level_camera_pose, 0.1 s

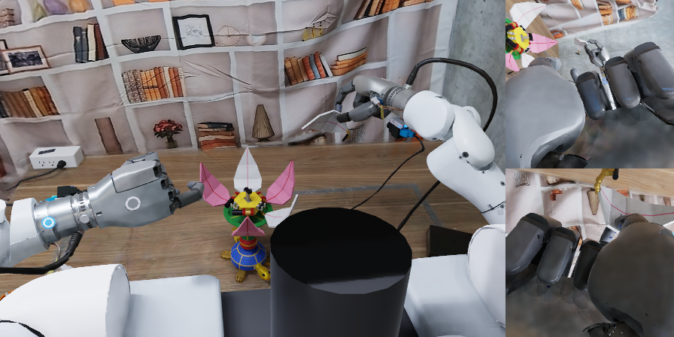R 185 451 820, -52 79 31, -20 24 -95, 2, tips -26 -166 220, -24 -173 221, -7 -148 128, 12 -151 122, 32 -151 116. L -117 439 540, 29 34 89, 84 -54 -7, 21, tips -39 153 229, -39 181 229, -12 147 136, 10 150 133, 29 151 125. Camera 813, 0 59 81, 100 0 0
R546613455448579531480524405002t500500500i500500500m500500500r500500500l500500500 L471610385529534589584446493021t500500500i500500500m500500500r500500500l500500500

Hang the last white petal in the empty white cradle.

R539609452445580526486522403000t500501501 L469608384525533591588454493024
